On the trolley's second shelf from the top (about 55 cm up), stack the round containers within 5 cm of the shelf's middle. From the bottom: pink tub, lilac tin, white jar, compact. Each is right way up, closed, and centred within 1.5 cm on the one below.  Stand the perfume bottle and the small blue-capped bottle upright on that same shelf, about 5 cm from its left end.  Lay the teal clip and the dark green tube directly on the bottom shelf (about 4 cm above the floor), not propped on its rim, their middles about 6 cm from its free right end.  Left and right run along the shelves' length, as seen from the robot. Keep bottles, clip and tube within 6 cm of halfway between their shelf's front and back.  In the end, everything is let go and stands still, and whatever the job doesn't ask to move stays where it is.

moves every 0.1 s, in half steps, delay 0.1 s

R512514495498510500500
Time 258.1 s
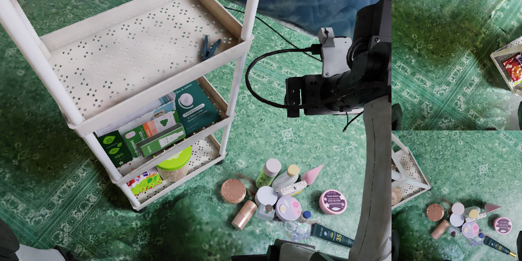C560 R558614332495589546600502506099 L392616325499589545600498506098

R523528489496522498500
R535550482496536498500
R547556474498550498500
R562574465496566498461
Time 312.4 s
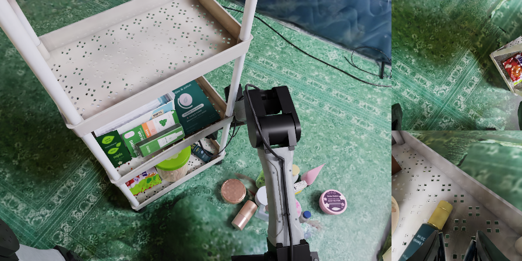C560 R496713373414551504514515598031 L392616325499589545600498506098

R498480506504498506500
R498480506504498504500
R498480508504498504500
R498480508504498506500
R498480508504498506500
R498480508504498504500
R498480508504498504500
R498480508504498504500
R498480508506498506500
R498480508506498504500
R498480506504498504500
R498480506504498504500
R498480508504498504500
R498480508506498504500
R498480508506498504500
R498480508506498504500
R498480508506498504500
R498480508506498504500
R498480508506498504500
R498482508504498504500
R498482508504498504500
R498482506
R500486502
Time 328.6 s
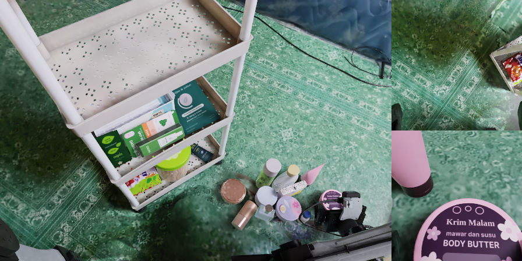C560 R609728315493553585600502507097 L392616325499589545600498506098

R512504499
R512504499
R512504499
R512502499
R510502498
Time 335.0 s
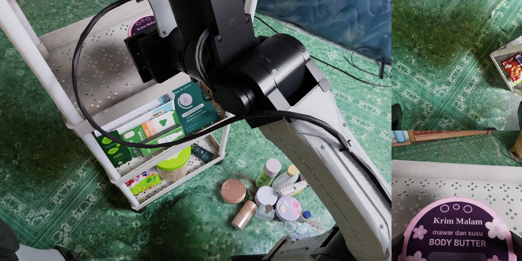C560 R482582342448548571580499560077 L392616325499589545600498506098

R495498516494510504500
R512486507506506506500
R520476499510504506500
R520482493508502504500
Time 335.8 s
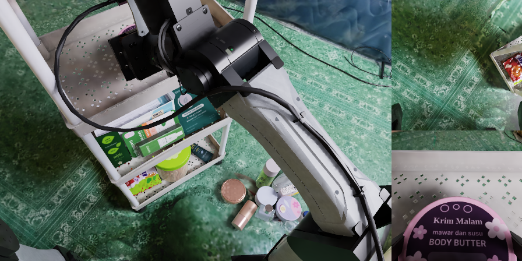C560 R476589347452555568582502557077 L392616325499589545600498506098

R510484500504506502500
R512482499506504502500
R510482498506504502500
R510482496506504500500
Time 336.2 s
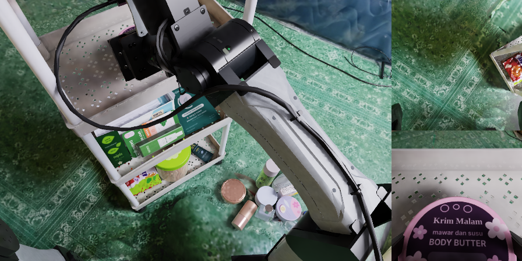C560 R476590347452556568583503556077 L392616325499589545600498506098

R510482498506504500500
R510482498506504500500
R510482496506504502500
R510482496506504502500
R510482496506504500500
R510482496506504500500
R510482496506504502500
R510482496506504502500
R510482496506504502500
R510482496506502502500
R510482496506502500500
R510482496506502500500
R510482496506502502500
R510482496506502502500
R510482496506502500500
R510482496506502500500
R510482496506502502500
R510482496506502502500
R510482496506502500500
R514480499508504500500
R520478503510506500500
R526478505512506501500
R530478507512508501500
R530480501512506499500
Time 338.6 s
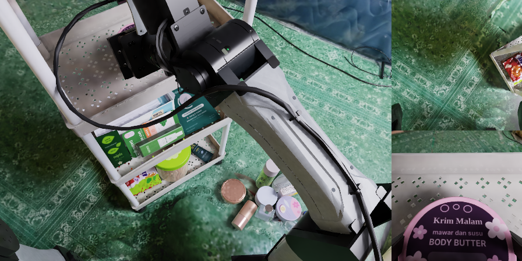C560 R476590348452555569583502556077 L392616325499589545600498506098

R528478501510506498500
R526482499508506498500
R524486501506504498500
R522492503506504498500
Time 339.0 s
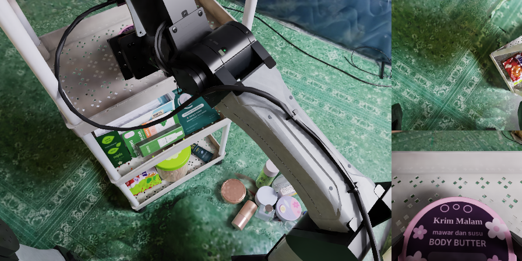C560 R476590349453554569583502556077 L392616325499589545600498506098

R520496505504504496500
R516502505504504496500
R516506505502504496500
R514510507500502494500
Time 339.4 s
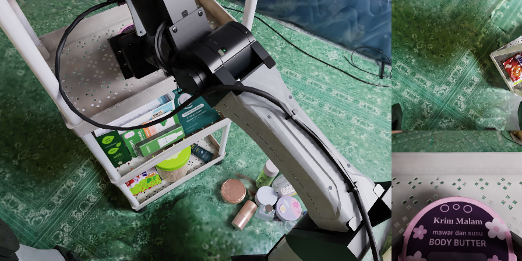C560 R476590349452554570583502555077 L392616325499589545600498506098

R512514507500502494500
R512518507498502492500
R512526505496502492500
R512530505494502490500
R512532505494502490500
R500500500500500500500
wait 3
R502502500500500498521
R502502500500500498521
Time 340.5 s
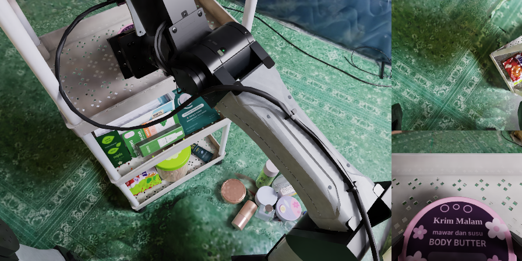C560 R476591349452554570583501556082 L392616325499589545600498506098

R502500500500500500512
R504498498
R504496498
R504498498
R521466479506502502500
R538436462510504506500
R549418442510504506500
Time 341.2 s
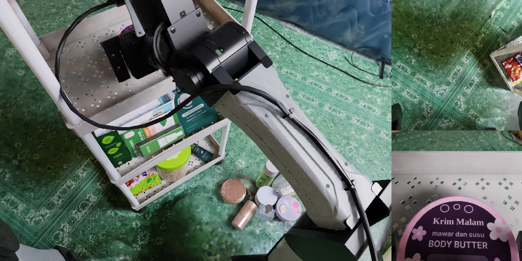C560 R476592349453555569583501556098 L392616325499589545600498506098

R560394429511504511500
R580396412511508511500
R597412407508512510500
R626454412498526506500
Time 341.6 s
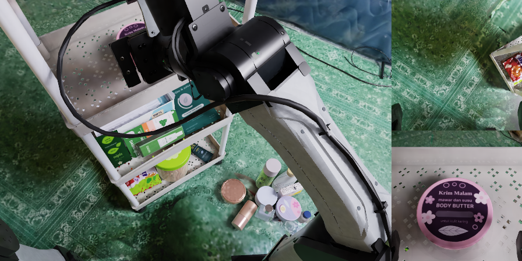C560 R485583337454557569584502554098 L392616325499589545600498506098

R646484423490536506500
R653522435480548507500
R651554449470556507500
R632586464462560508500
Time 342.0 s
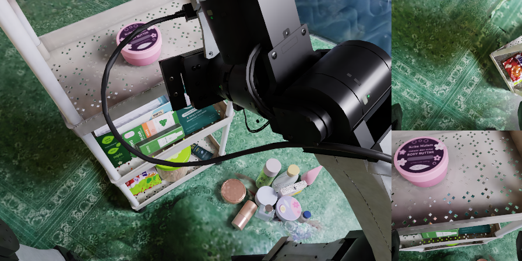C560 R508584325467564569592507537098 L392616325499589545600498506098

R615606474455562510500
R607618479453564512500
R599620479453566514500
R591620474455566516500
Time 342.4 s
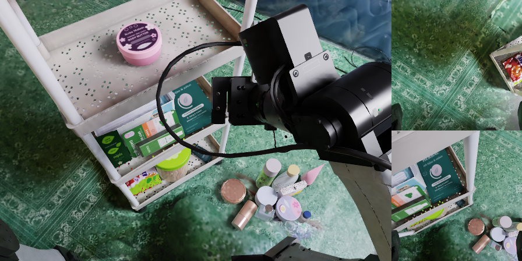C560 R524601323486579560599513505098 L392616325499589545600498506098

R585618472457568516500
R579616472461568520500
R575614474465568522500
R569614475465570524500
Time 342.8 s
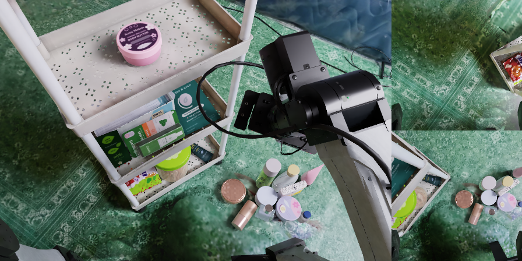C560 R540622321501592540592515464098 L392616325499589545600498506098

R563616479465570524500
R559616477467570528500
R557618475469570528500
R554612471472570531500
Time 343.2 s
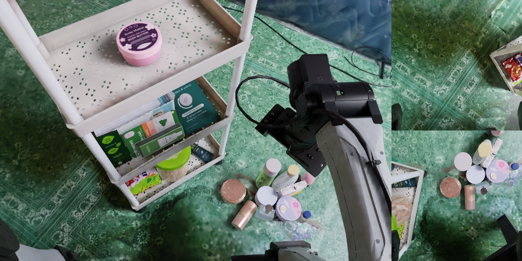C560 R552642318502598520569513429098 L392616325499589545600498506098

R552610468474570533500
R548608468478572535500
R544608468482572537500
R540606468486572537500
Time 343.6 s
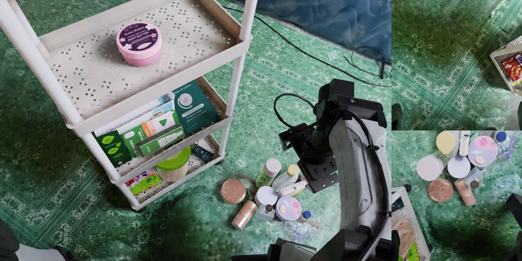C560 R563660315492599508533510406098 L392616325499589545600498506098

R538604466488572539500
R534602464492572540500
R532600466496572540500
R528598465500574540500
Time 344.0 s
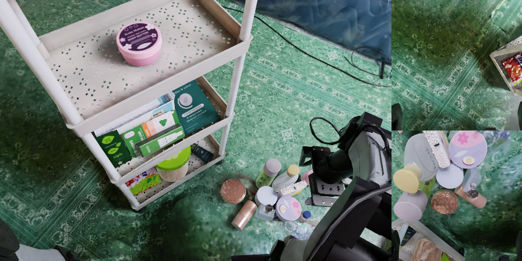C560 R573678311477597509491507401098 L392616325499589545600498506098

R526596465504574538500
R518596465508574538500
R514596467512572537500
R497588470512564535500
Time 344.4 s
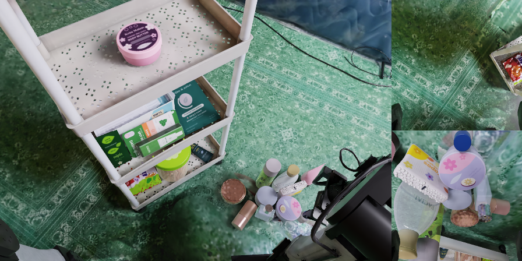C560 R582696306469592524450505413098 L392616325499589545600498506098

R485580473513556531500
R475560483509540522500
R471548489505528516500
R472532503504514510500
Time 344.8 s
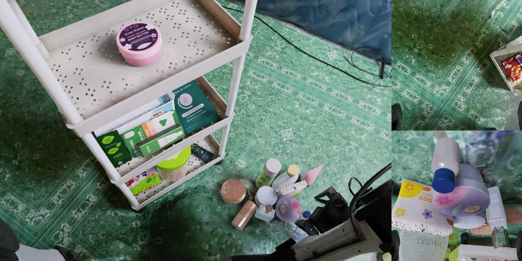C560 R583710302468587538428503431098 L392616325499589545600498506098

R476524509502506508500
R478512507502502506500
R480504503
R482500499
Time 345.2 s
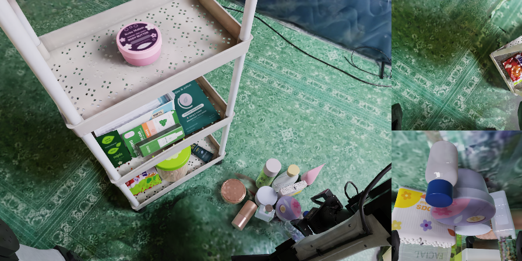C560 R582714303468586540425503434098 L392616325499589545600498506098

R482500499
R482500497
R482500497
R482500497
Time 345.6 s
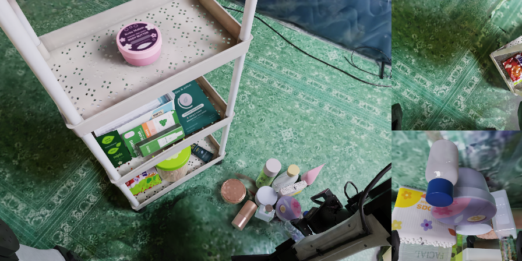C560 R582714304468586540425503434098 L392616325499589545600498506098

R484500497
R478506499
R472514503502498506500
R464520504500498508500
R460524506500498510500
R462526506500500508500
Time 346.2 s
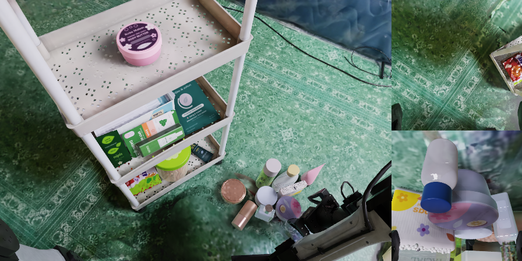C560 R580717305468586540426503433098 L392616325499589545600498506098

R464526506500500508500
R464526504500502508500
R466524506500502508500
R466524504498502508500
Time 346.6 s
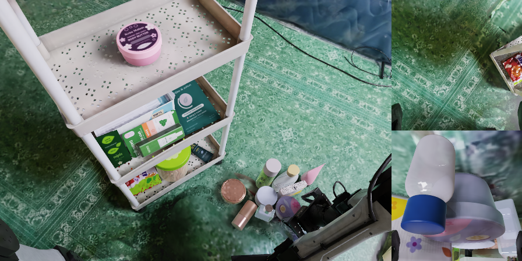C560 R578722307467585541426503433098 L392616325499589545600498506098

R466526504498502508500
R468522500498502508500
R468518498498502508500
R474508497498500508500
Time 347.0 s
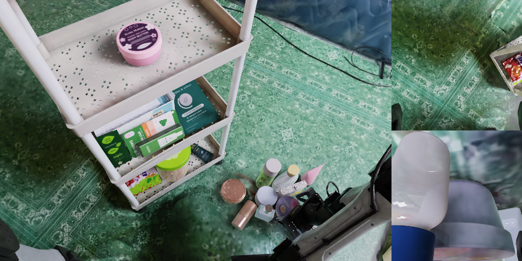C560 R575727309467585540426503433098 L392616325499589545600498506098

R478502495498500506500
R492498498
R500498498500502500500
hold
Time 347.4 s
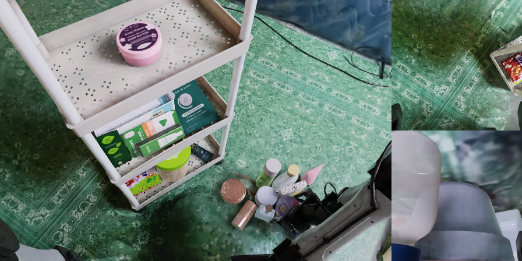C560 R574728309466585540425501433098 L392616325499589545600498506098

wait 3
R498498500500500500495
R498500500500500500495
R498500498500500500492
R498498498500500500492
R496498498500500500492
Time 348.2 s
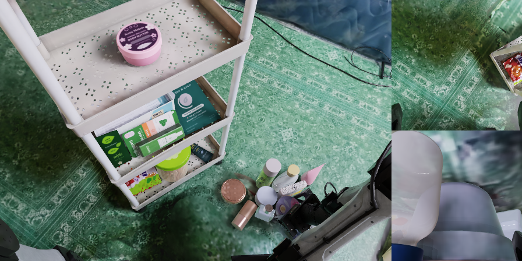C560 R574728309466585540425501434089 L392616325499589545600498506098

R496500498500500500492
R496500498500500502492
R494498496500500502492
R494498496500498502492
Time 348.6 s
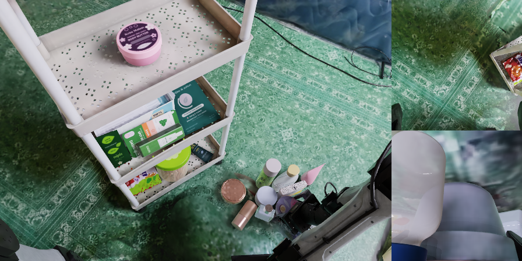C560 R575728309467585540425502434077 L392616325499589545600498506098

R494498496500498502492
R496498498500498502495
R496500498500498500495
R500482496502498498506
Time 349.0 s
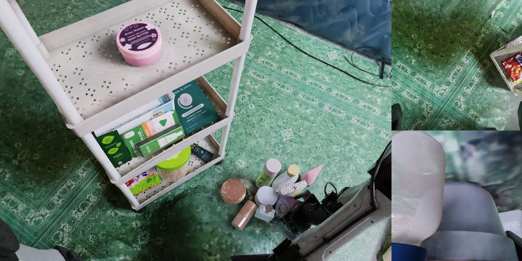C560 R575728309467585540425502434076 L392616325499589545600498506098

R502464490502496496500
R505452488502496494500
R512446491504498492500
R512450491504496492500
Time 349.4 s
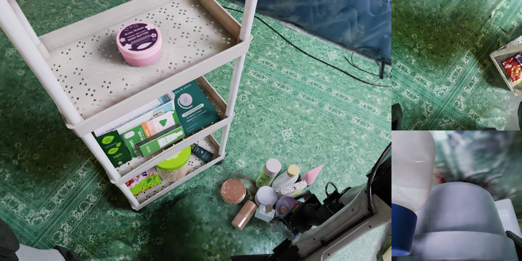C560 R574723308466585540425501434076 L392616325499589545600498506098

R507452486502496494500
R512452495504494492500
R520450503506494490500
R522448503506494490500
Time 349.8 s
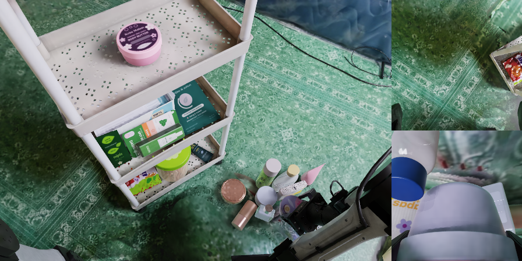C560 R574716306466585539426501433076 L392616325499589545600498506098

R526446503504494490500
R542432510505496486500
R555418517507496484500
R574394540507498482500
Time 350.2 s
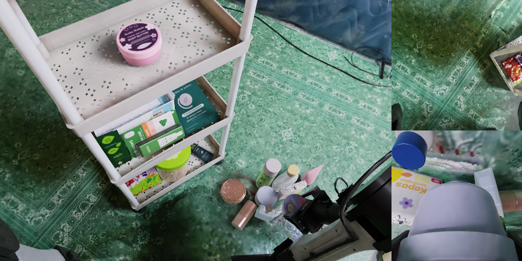C560 R575708305464586538427499432076 L392616325499589545600498506098

R587378558505498480500
R594390585505498482500
R589408600503498486500
R570436622500498496500
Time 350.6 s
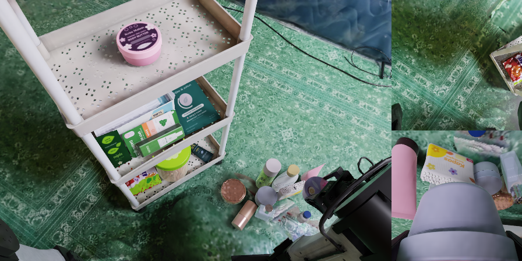C560 R588691315469587538428504431076 L392616325499589545600498506098

R551460635500498502500
R535482648500500506500
R525494653502502508500
R519514653502504508500
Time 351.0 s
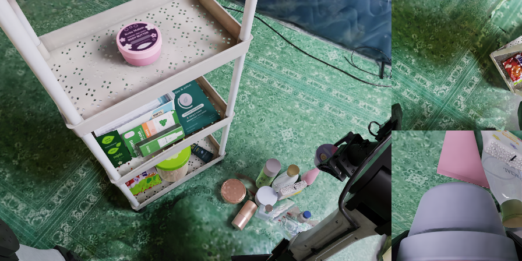C560 R597686337468587537430505428076 L392616325499589545600498506098

R515528651502504508500
R513546645502504506500
R511556641504504506500
R508568633504506506500
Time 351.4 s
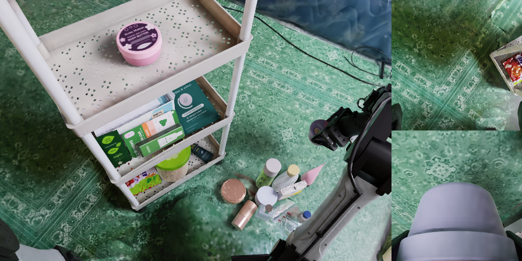C560 R600694361466587536431502428076 L392616325499589545600498506098

R506574628506506504500
R504574614508506504500
R501572602508506502500
R502566574506506504500
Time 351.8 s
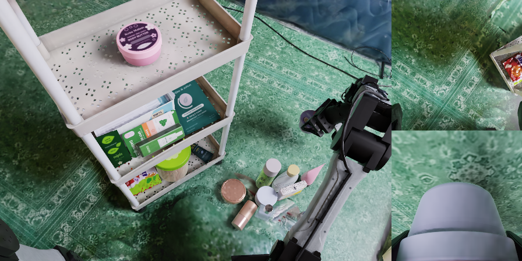C560 R601711380466587536429501429076 L392616325499589545600498506098

R505562552506506504500
R504544532504504502500
R503526520506502502500
R503502518506500500500
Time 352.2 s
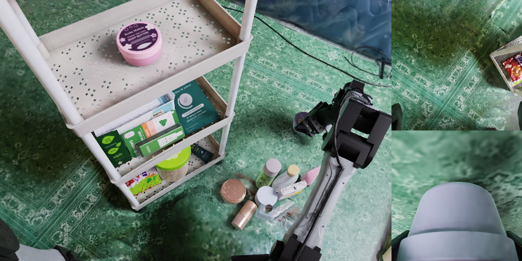C560 R601724386465587536427500432076 L392616325499589545600498506098

R503488520508500500500
R503486520508500500500
R501488518506498500500
R501488516506498500500
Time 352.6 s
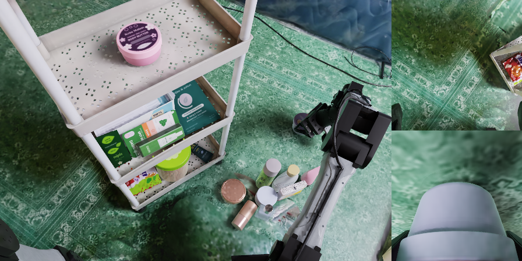C560 R601725386466586537427500432076 L392616325499589545600498506098

R501488516506498500500
R499488514
R499488512
R501486518508498500500
R503486524510498500500
R505484530512496499500
R504484534514496499500
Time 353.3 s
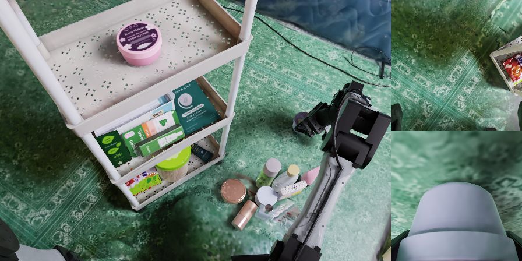C560 R602724387466586538427501432076 L392616325499589545600498506098

R504484532514496499500
R501490526510496500500
R497498522508496502500
R495500518508496502500
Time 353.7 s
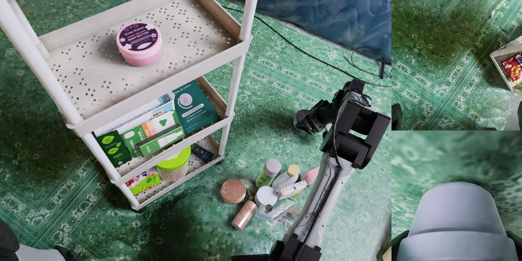C560 R603724390467585541427505432076 L392616325499589545600498506098

R494502510504496502500
R494500508
R494502504502496500500
R494506500
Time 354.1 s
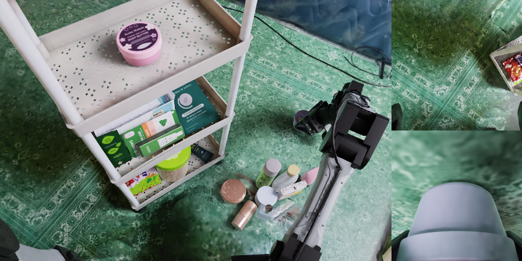C560 R603725390467585541427504432076 L392616325499589545600498506098

R492510496498496500500
R490514492
R491520488494498502500
R489524483492498502500
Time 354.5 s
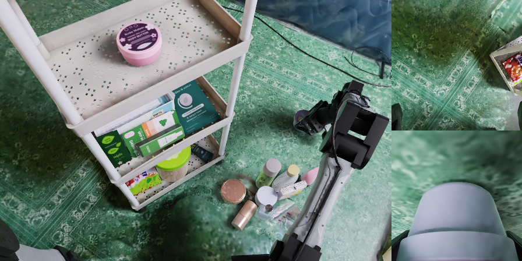C560 R603726390467585541427505432076 L392616325499589545600498506098

R489526481492498502500
R489526481492498502500
R489524481492498502500
R489528481492496502500
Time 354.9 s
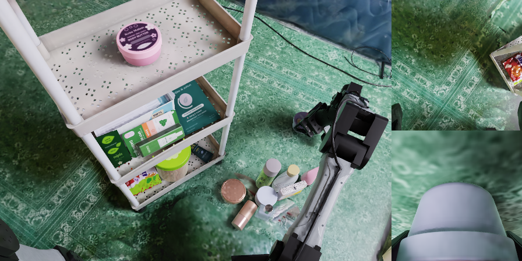C560 R603727389467586540427503432076 L392616325499589545600498506098

R487532477490496502500
R487534477490498502500
R500500500500500500500
R500500500
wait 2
R498502498500500500522
R498502498500500500522
R498502498498500500512
R498502498
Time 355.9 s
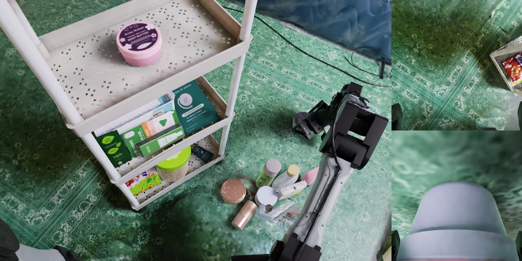C560 R603727389467586540427504432097 L392616325499589545600498506098

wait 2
R516458503506498496500
R534414506512498493500
R536398502512498493500
R540384496512498495500
R547378480511496489500
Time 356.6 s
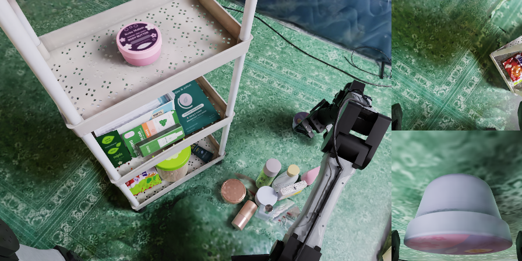C560 R604722388467586540427504432097 L392616325499589545600498506098

R548384464507492484500
R541388436505474474495
R540390416508456462495
R539406406510442452492
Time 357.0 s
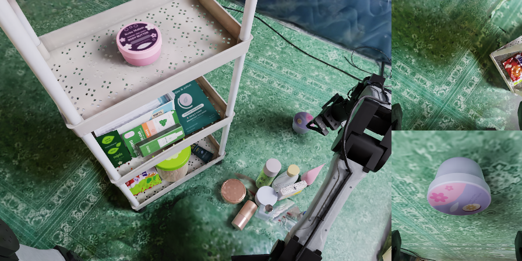C560 R609709381468586539431508428094 L392616325499589545600498506098

R537422406513432447492
R531442403513426445492
R527452407513422445492
R525458405515420447492
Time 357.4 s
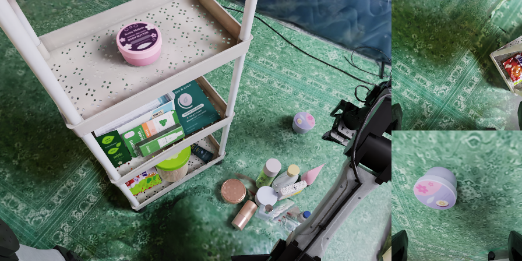C560 R611700366475590535459523412082 L392616325499589545600498506098

R525458407515420447492
R518460411518422451492
R514460413522422453492
R508464414524424455492
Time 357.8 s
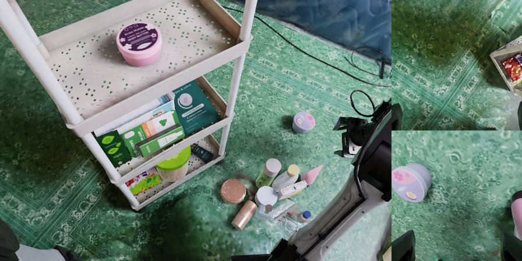C560 R612697351481592535498535406070 L392616325499589545600498506098

R506468416524424455492
R502472418526426457492
R498476420528426457492
R492484422530430459493
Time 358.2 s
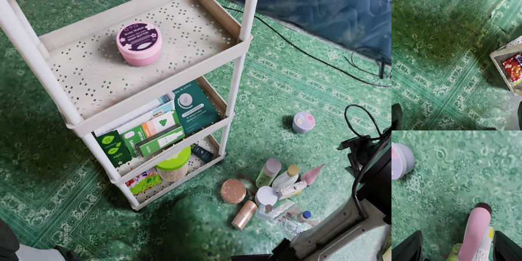C560 R613695337487591539535541416058 L392616325499589545600498506098

R488490425530430459500
R481498431532432462500
R479502433532434460500
R475506437534436460500
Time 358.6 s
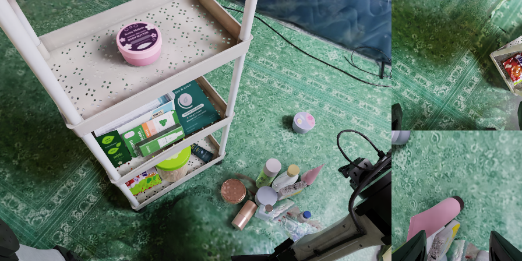C560 R611697323489587547564543436053 L392616325499589545600498506098

R471508441536440460500
R463516442538444464500
R455524446538446466500
R454524452538450466500
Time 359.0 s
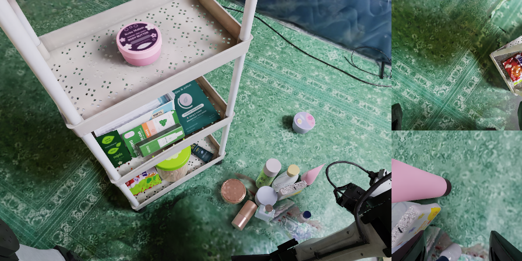C560 R607702311490581557583538460053 L392616325499589545600498506098

R452526456540452464500
R450522462540458464500
R452518466542460460500
R447516473542464460500
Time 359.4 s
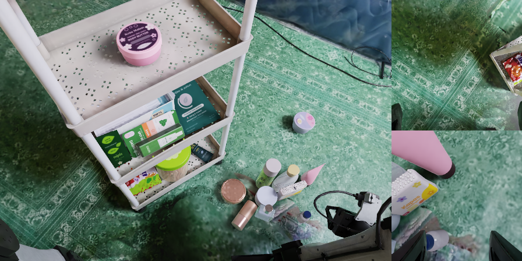C560 R602708301490573568593530481053 L392616325499589545600498506098

R447516477542468458500
R449512483538474458500
R452510490536478460500
R460504496532482464500
